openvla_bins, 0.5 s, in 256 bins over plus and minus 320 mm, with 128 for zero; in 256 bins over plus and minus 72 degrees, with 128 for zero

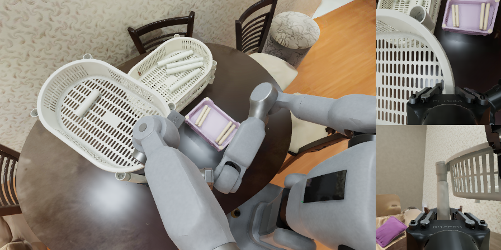R -159 184 779, -100 -2 -4, 1 -93 37, 26. L -91 79 766, -10 15 98, 83 56 0, 12. Camera 1107, 0 -43 -90

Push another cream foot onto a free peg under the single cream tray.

122 128 129 128 123 130 0 128 128 128 128 128 128 0
